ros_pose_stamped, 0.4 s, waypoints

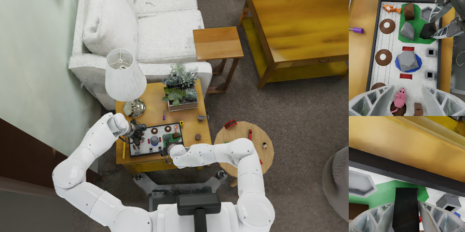R 432 76 43, 45 20 -87, -42 91 -1, 31. L 459 213 176, 10 -35 -93, -99 -16 -5, 31. Camera 17 59 1433, 40 -2 -92, -7 -100 -1
right_pose: {position: {x: 0.4322, y: 0.0762, z: 0.0433}, orientation: {x: -0.209, y: 0.944, z: 0.052, w: 0.252}}
right_gripper: {position: 0.0307}
left_pose: {position: {x: 0.4592, y: 0.2133, z: 0.1765}, orientation: {x: 0.746, y: -0.638, z: 0.158, w: 0.102}}
left_gripper: {position: 0.0313}

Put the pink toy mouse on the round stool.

right_pose: {position: {x: 0.4191, y: 0.0706, z: 0.0681}, orientation: {x: -0.207, y: 0.944, z: 0.054, w: 0.252}}
right_gripper: {position: 0.0302}
left_pose: {position: {x: 0.4703, y: 0.2155, z: 0.1072}, orientation: {x: 0.716, y: -0.696, z: -0.010, w: -0.049}}
left_gripper: {position: 0.0396}
